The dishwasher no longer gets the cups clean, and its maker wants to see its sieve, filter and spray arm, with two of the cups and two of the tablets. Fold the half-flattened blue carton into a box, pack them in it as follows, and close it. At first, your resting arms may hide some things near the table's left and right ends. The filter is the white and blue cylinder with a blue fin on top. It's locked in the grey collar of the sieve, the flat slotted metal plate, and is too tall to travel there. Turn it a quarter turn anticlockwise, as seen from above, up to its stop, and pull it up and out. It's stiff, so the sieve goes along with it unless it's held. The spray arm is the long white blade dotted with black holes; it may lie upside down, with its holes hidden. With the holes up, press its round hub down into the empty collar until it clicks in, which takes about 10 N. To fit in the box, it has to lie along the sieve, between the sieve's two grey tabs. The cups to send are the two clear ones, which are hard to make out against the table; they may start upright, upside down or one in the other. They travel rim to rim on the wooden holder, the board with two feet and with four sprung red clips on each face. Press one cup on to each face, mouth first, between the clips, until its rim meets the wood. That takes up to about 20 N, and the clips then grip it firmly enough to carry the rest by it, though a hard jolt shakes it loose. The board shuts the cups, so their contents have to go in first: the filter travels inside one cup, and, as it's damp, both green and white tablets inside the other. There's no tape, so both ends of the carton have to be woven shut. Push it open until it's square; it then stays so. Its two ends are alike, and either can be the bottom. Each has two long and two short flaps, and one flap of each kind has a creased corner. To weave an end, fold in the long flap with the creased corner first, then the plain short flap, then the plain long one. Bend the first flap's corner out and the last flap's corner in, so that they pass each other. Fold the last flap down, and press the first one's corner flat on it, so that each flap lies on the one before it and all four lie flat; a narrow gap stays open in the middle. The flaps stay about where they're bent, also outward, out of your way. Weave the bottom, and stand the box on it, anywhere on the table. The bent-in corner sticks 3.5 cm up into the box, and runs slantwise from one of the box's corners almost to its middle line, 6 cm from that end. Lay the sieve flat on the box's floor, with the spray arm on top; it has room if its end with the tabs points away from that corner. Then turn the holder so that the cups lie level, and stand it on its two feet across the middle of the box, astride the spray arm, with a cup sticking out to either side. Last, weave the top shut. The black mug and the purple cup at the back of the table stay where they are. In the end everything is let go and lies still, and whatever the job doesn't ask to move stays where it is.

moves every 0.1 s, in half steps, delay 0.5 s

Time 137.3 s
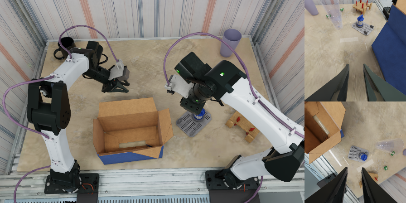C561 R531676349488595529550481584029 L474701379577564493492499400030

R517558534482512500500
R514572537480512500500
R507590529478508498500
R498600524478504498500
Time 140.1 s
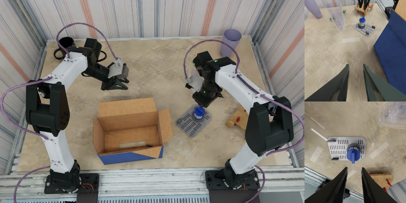C561 R549712363502600502572497569029 L474700380577564495493502400030

hold
R496510504500500500500
R493518511502498502500
R493528511
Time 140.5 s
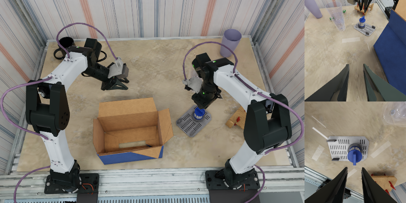C561 R549713363501600500572499569029 L474700380577564495493502400030

R495534509
R497532506
R497526506
R497520508
R497518506
R498518502
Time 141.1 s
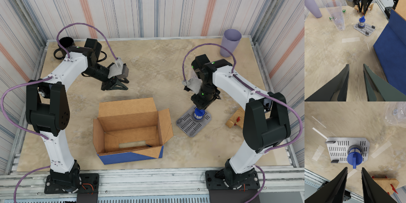C561 R549717363501600500572499569029 L474700380577564495493501400030

R500518498500498498500
R500516498
R498510500
R498506500
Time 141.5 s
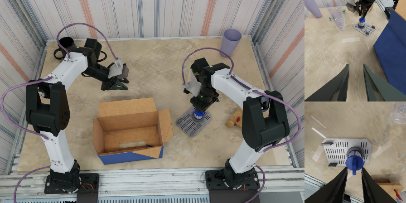C561 R548721363500600501572499569029 L474700380577564495493501400030

hold
hold
hold
hold
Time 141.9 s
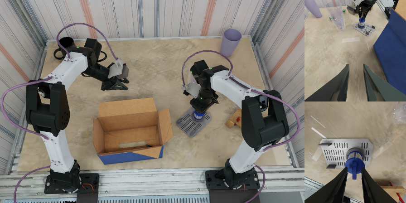C561 R549724363501600500572500569029 L474700380577564495493501400030

hold
hold
hold
R504500500500500498470
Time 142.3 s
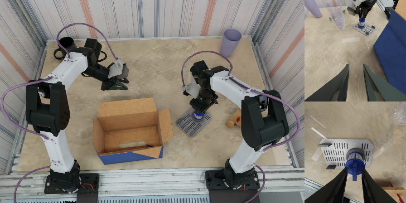C561 R548724363500600500572499569029 L474700380577564495493501400030

R502500500500500500470
R502500500498500500489
R502502500498500500493
R502500500498500500493
R502500500498500500493
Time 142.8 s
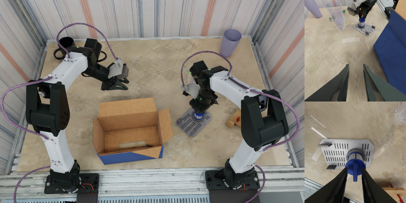C561 R548724363501600500572499569009 L474700380577564495493501400030

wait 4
R503482492496498498493
R506466483492498497493
R506442483494500497493
R505420485
R501390494508502503493
R500366496517502506493
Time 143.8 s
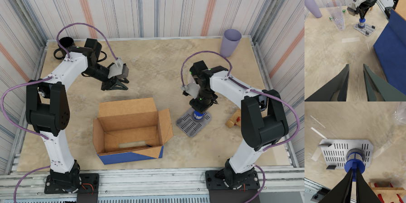C561 R548724363501600500572499570008 L474700380577564495493501400030

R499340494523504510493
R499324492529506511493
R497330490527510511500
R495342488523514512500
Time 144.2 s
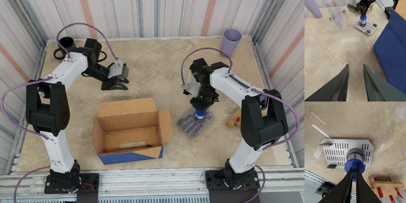C561 R548716362502600496572501570008 L474700380577564495493501400030

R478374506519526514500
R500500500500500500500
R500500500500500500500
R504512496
